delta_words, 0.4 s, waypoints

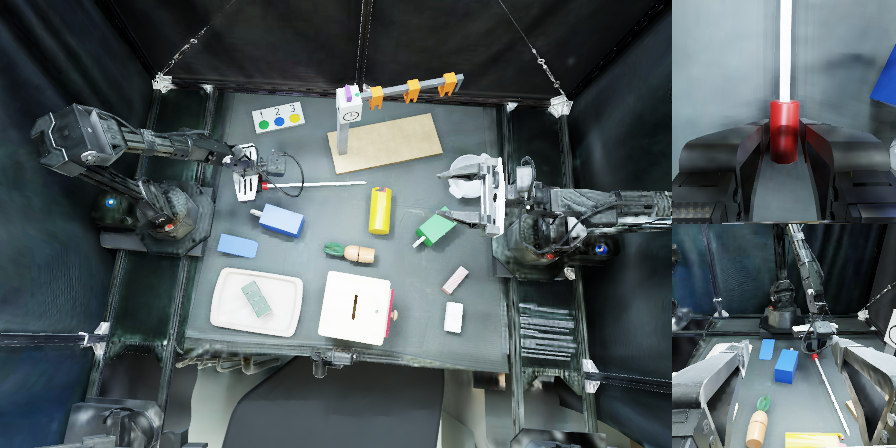R 206 724 264, -100 -6 7, 7 -3 100, 65. L -207 1038 403, 23 97 2, 6 0 -100, 19. Camera 1054, 0 96 27, 100 0 0

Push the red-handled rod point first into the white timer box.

R right 0 L left 69 up 140 away 20 tipnear 4 ccw 2 close 19
